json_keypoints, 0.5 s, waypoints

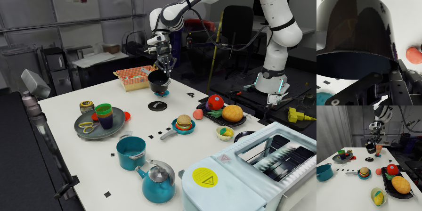R 558 -289 186, 12 46 -88, -87 47 12, 5. Camera 1254 546 622, -52 -69 -50, -80 60 -1
{"arm": {"points": [543.5, -344.5, 291.5, 569.2, -295.2, 184.5, 547.0, -283.3, 187.6]}}

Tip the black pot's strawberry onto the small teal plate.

{"arm": {"points": [645.6, -358.1, 234.1, 677.5, -269.3, 159.3, 658.1, -264.4, 159.5]}}
